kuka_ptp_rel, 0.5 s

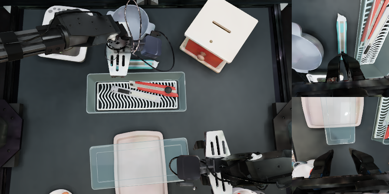R joints 15 -2 44 -8 33 16, -72 -140 60, -3 30 -95, 100 9 -1, 53. L joints 29 26 5 2 58 30, 223 81 29, 2 -5 -100, -100 1 -2, 0. Camera -1 -1 697, 16 1 -99, 0 -100 -1

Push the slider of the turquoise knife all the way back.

R: GRIP(54.0)
L: PTP_REL {A1 0.47, A2 -1.34, A3 1.38, A4 -0.02, A5 -0.68, A6 0.23}
